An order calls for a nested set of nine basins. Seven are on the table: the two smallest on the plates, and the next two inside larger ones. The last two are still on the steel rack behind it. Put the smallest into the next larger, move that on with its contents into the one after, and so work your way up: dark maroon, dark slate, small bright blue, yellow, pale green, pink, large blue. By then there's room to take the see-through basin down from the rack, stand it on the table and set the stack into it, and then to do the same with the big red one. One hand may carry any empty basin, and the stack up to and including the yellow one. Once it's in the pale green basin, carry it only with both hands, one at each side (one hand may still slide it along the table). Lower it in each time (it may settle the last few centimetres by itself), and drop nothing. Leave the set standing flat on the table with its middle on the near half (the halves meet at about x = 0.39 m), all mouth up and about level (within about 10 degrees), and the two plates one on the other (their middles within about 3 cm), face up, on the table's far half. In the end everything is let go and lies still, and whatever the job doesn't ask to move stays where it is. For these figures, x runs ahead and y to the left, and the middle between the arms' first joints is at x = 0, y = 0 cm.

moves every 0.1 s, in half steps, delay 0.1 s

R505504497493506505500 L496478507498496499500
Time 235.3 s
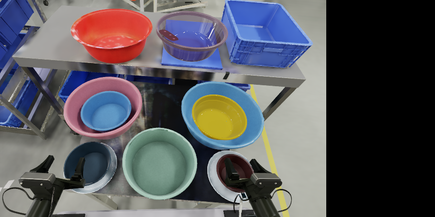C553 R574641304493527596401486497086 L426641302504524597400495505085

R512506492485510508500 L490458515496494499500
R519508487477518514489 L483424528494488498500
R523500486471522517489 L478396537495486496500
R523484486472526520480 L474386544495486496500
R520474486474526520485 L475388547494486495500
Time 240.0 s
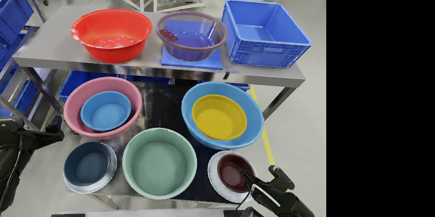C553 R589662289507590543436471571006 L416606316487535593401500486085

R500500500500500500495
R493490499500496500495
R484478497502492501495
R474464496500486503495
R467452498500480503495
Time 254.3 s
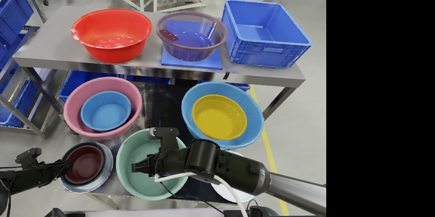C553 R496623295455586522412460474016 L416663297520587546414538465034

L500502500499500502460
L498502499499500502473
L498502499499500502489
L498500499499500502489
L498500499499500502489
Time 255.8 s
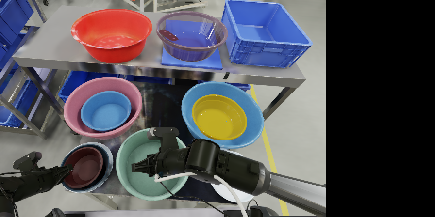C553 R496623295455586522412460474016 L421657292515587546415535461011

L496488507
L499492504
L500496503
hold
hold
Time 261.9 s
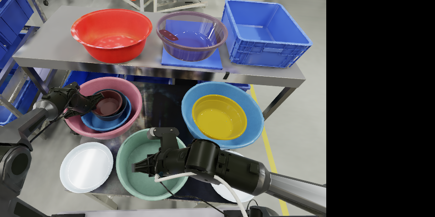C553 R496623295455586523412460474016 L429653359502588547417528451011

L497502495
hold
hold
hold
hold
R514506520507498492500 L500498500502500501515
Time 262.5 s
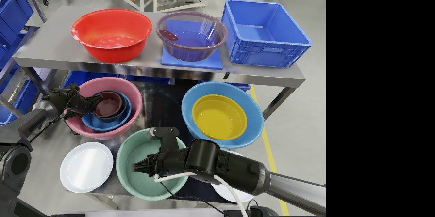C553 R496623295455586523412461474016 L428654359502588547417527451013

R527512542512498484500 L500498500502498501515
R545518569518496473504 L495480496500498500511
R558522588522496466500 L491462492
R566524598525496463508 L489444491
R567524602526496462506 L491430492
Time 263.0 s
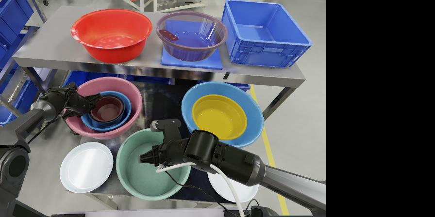C553 R505626309470590533407480468023 L427648358501588548418528450025

R569524603526496459508 L497434492
R572522603526496459506 L499444492
R574518603526496459500 L501468493
R576516604524496457500 L500486494
R575514606524496457500 L501498496
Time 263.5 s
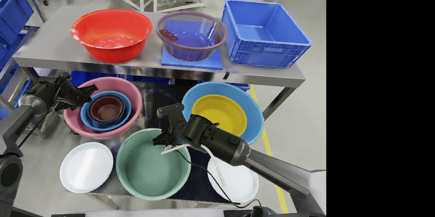C553 R516631327490589545407508465029 L427639358501588548418528450025

R576512607526496459500
R568508592523496465500
R559502578519496469500
R541498550513498479500
R527494527509498487500
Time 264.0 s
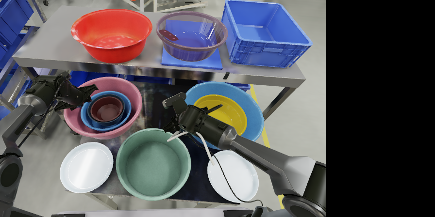C553 R526635344507583555412531465029 L427639358501588547418528450025

R518490513507500492500
R516488509505500494500
R516490506505500494500
R516490506505500494500
R514490505504500495500
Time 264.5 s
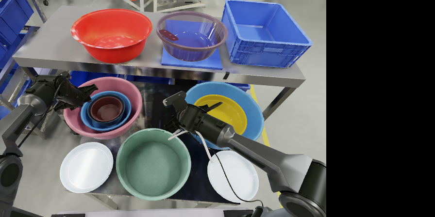C553 R526634345508582557413533465029 L427639357501588547418528450025

R511494502
R508496499
R505496497
R505500497
R504502495
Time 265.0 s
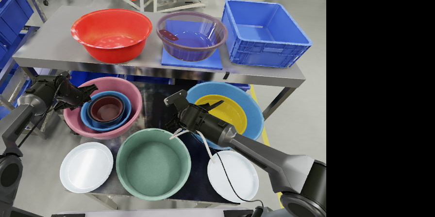C553 R527633346508581558413534465029 L427639357501588547418528450025

R503504497
R503504497
hold
hold
hold
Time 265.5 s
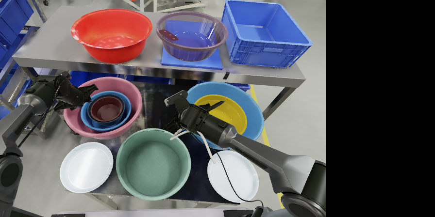C553 R528634345509581558413535465029 L427639357501588547418528450025

hold
R500516500
R502532501
R502544504
R503550508
R504546511
R502542510
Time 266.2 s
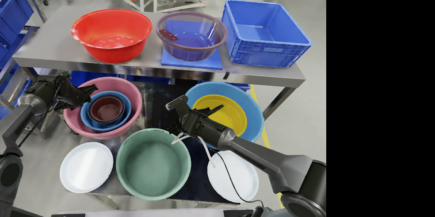C553 R530640345510581558414536464029 L427639357501588547418528450025

R499528507
R498516506
R496510505
R497508503
R497508503
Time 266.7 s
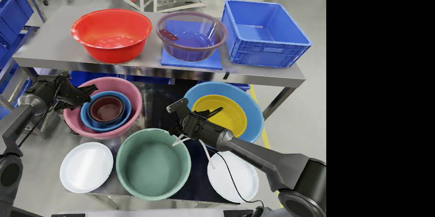C553 R530643346509581558414535464029 L427639357501588547418528450025

R496508502
R496508502497502500471
R497506500497502500471
R499502502499502502485
R499500502499502502489
R499500502499502502489
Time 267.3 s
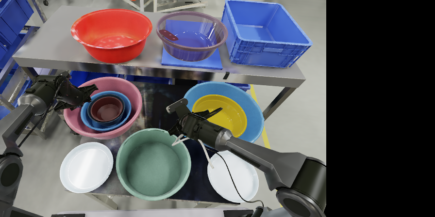C553 R530644346509581558413535465012 L427639357501588547418528450025

R499500502500500500489
R486500495
R474500493
R471500493
R470500492
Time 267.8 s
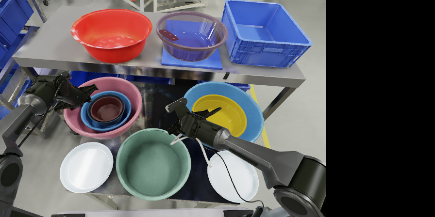C553 R529644347511581558413536466012 L427639357501588547418528450025

R471500490
R471500490
R471500490
R470500489
R470500489
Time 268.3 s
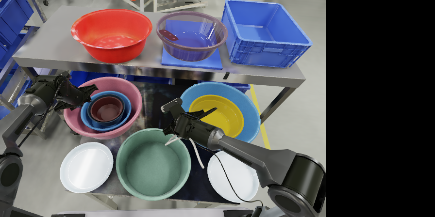C553 R525644346511581558413536466012 L427639357501588547418528450025

R477500490
R483500493
R487500494
R488500492
R488500492
R488500492
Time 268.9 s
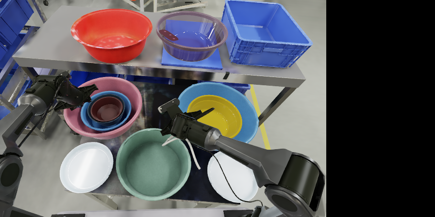C553 R523644346511581558414537465012 L427639357501588547418528450025

R490500494
R493500496
R496500499
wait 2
R498500499499502504514 L499496492494492500500
R498500499500502503513 L502494483492484501500
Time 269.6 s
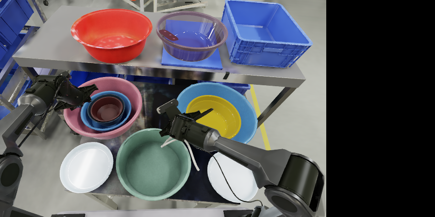C553 R522644345510581558413536465014 L427639357501589546418527450025

R493476496499500502510 L505492470487472499500
R493450496 L509492460484464500500
R510426485503496497500 L511492451484458500496
R532414475506496500500 L509494447486456501500
R568426453512496505500 L508500443487456502500
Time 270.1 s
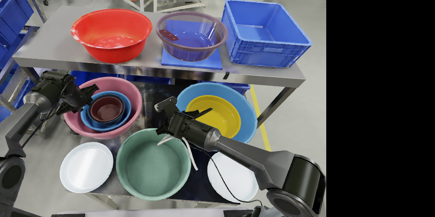C553 R520636342506581558411530467024 L430638350492593536433521429022

R591444433513494509500 L506506442489454504500
R603462423515494510500 L502512443490460505500
R600466426518494513500 L499518443490466505500
R598470429522494514500 L495514458492478506500
R596474430522492514500 L491510471492488506500
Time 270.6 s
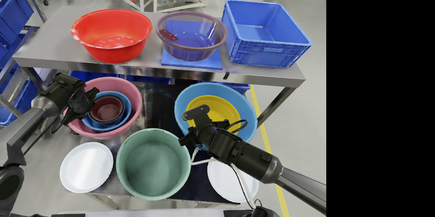C553 R539625325495575566408521468024 L433639343484594530453519414022

R593480430521494513500 L490506478492494506500
R591484431520492510500 L489506479492498506500
R576492441517494507500 L489506479493498508500
R564498452513494501500 L490506481495498506500
R535504475507494495500 L490504484495498506500
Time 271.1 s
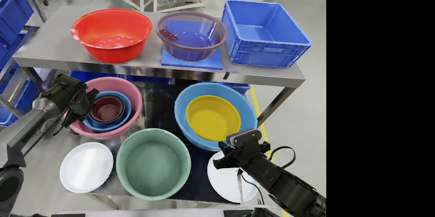C553 R559619309482562576405509470024 L432639342482594529454517413022

R512508495502494489500 L494502489
R498510506499494486500 L497502495
R495510509499496486500
R494510510499496486500
R495510512501496487500
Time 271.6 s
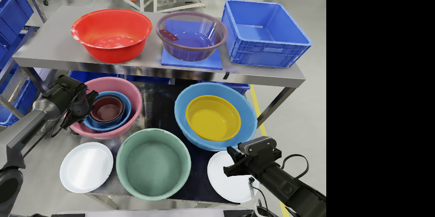C553 R561619307481561577405509469024 L431640340480594527454515413022

R495508512501496487500
R493504508502496491500
R496500507
hold
hold
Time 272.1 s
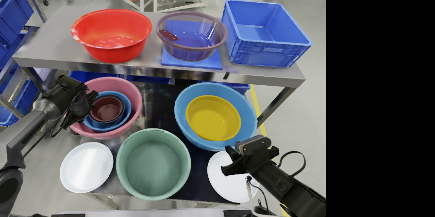C553 R560620308483562577406514468024 L431640340480594527454515413022

hold
hold
hold
L500522500496500499500
L500542500491500498500
L499562502487500499500
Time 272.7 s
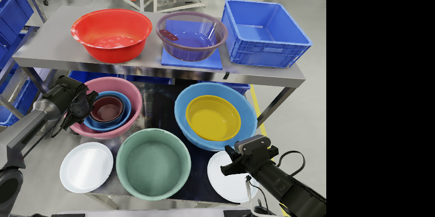C553 R560620308483562577406514468024 L431642340479595525454513412022

L500574506487500499500
L503580505489500498500
L502578507489500498500
L502568507494498498500
L500560506
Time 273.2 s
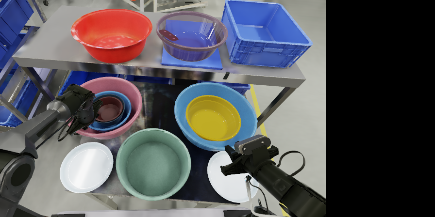C553 R560620308483562577406514468024 L432655340479596518452506412022

L500538506
L499520504
L497514500
L497512497
L497512497
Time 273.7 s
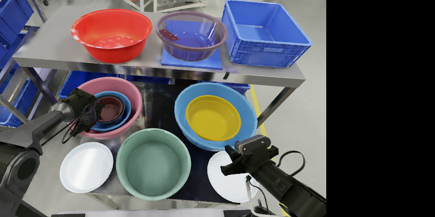C553 R560620308483562577406514468024 L432658341480596519453508412022

L497512497
L497510497497498500478
L498510496497500500478
L500504497497500500493
L498504499497500500495
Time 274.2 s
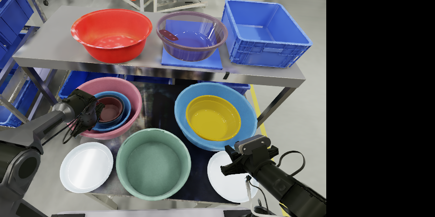C553 R560620308483562577406514468024 L432659341480596519453508412006

L497504497497500500495
L498502499498500499495
L503488505
L508472515
L510458519507500495495
L511448521515500492495
L513442519526500488495
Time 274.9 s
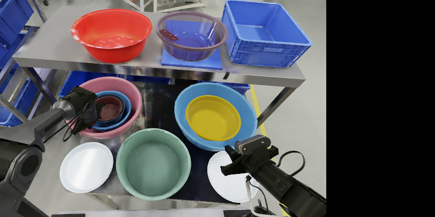C553 R560620308483562577406514468024 L433658342481597517454507412005

L511432521536502484495
L508432518539502483495
L507438517537502482500
L508450515529502488500
L513450525526502491500
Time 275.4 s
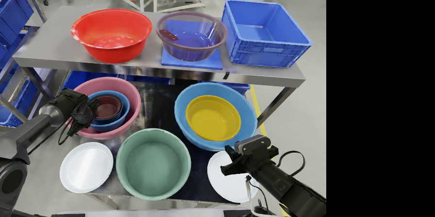C553 R560620308483562577406514468024 L432653341488595529456521413003

L513454530524502494497
L515456529522502493497
L515456529521504494497
L515456529521504494497
L512464526518502495497
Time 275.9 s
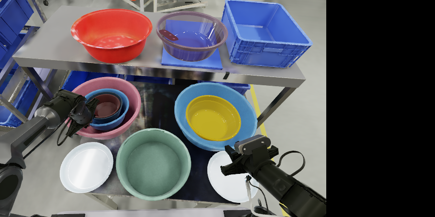C553 R560620308483562577406514468024 L433650342490594533456525414003

L510474522514502496497
L508482515510502498497
L503490508
L503496505
L503498503
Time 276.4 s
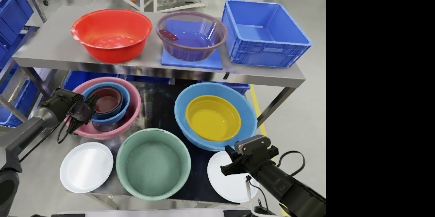C553 R560620308483562577406514468024 L434647344491592538456531416003

hold
hold
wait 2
L504476495
L509452492501504498497
L523424483503510497497
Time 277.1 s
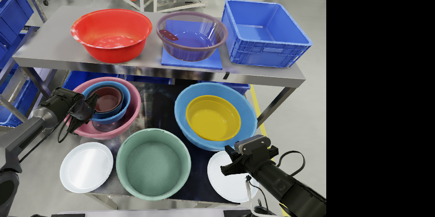C553 R560620308483562577406514468024 L435642345492591541455533417003

L534410474504516495497
L550412467504522495497
L563418465503526497497
L580438469501528498497
L590456473500530500497
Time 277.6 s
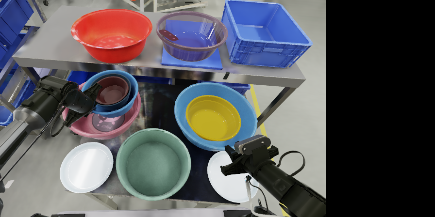C553 R560620308483562577406514468024 L445625340501589546445539426003

L599478481497532503497
L605492486496532505497
L609504495496530505497
L611518502496526505497
L612522506496524505497
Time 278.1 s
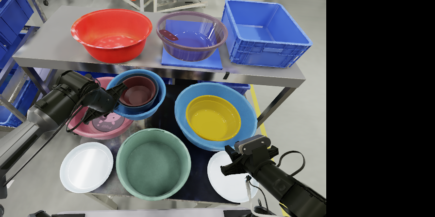C553 R560620308483562577406514468024 L468621337512589545429539442003

L612520509497524503497
L613514511499522502497
L613508511503522500497
L613502511505520497497
L613496514507520495497
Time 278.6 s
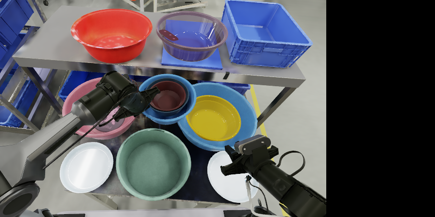C553 R560620308483562577406514468024 L493623339520588542419540456003

L613490517508520494497
L615486518509520492497
L613492517511520491497
L612496516512520492497
L596504515510518495497
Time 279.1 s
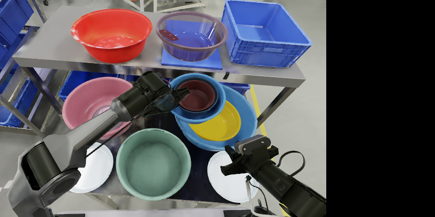C553 R560620308483562577406514468024 L517624343530585543416545470003

L580506515508516494497
L545496510507510495497
L517484505505504497497
L504472501505502494497
L500468500505500494497
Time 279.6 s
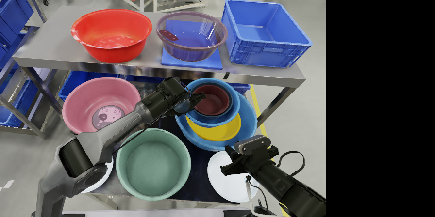C553 R560620308483562577406514468024 L527630345533585542414545476003

L500468500505500494497
L498468499505500494497
L498470499505500494497
L498476499504500495497
L500482500
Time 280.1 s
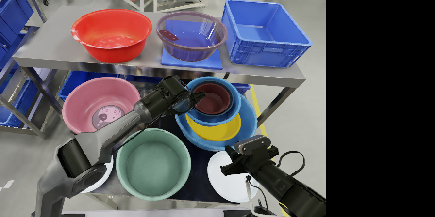C553 R560620308483562577406514468024 L527627345534584543415547476003

L502492501
hold
hold
hold
L517514502500504500497
L533528505500506503497
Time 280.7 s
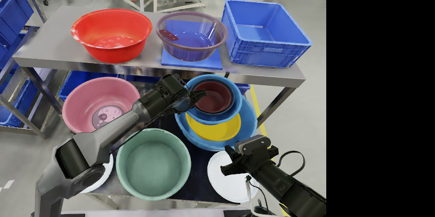C553 R560620308483562577406514468024 L527625345535583544415548477003

L546558508498510506497
L552586511496510510497
L542600513494508513497
L535596512492506512497
L522576511494506510497
